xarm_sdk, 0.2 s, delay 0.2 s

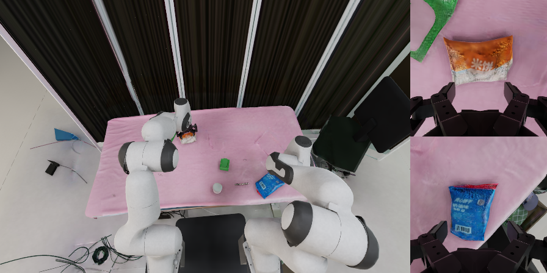R 322 -391 155, 0 0 -100, -76 -65 0, 85. L 647 127 75, -2 -2 -100, 25 -97 2, 70. Camera -132 21 1235, 55 -1 -83, -4 -100 -2
right.set_servo_cartesian([322.0, -390.6, 155.2, 179.9, 0.2, -49.3])
right.set_gripper_position(848)
left.set_servo_cartesian([647.3, 126.8, 75.4, 179.1, 1.1, 14.7])
left.set_gripper_position(700)

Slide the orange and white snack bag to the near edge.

right.set_gripper_position(850)
left.set_servo_cartesian([655.5, 126.1, 71.7, 179.8, 0.3, 15.2])
